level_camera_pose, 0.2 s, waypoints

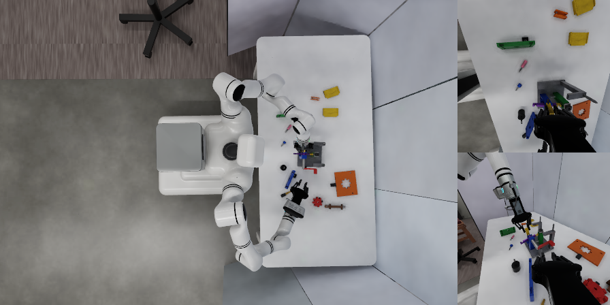R 362 1905 -93, 42 47 78, 88 -1 -47, 22. L 366 1899 71, 19 94 -27, 98 -21 -4, 13. Camera 2007, 0 100 3, 100 0 0
R590976227542547578588499453022 L591975268519594473598479496013

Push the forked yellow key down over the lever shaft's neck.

R590976227541547578589500454021 L592977268519594473598479496000
